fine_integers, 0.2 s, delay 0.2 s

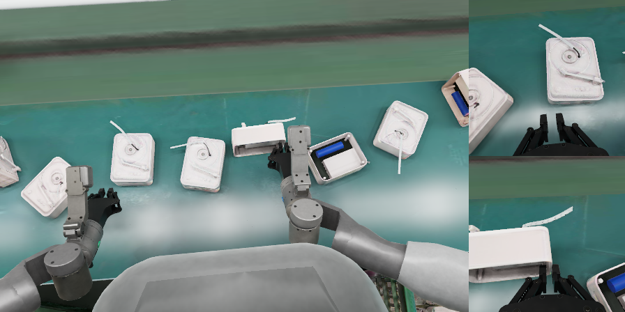R 420 -120 55, 81 1 -58, 1 -100 0, 8. L 326 294 72, 70 0 -71, 1 -100 1, 13. Camera 116 15 921, 31 -2 -95, -6 -100 0
41964,-12044,5475,-27875,-209,-14374,810,32607,29392,7223,29035,182,11975,1298

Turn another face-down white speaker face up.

43171,-12131,5822,-29279,-211,-11220,772,32599,29389,7215,29037,189,11975,1405
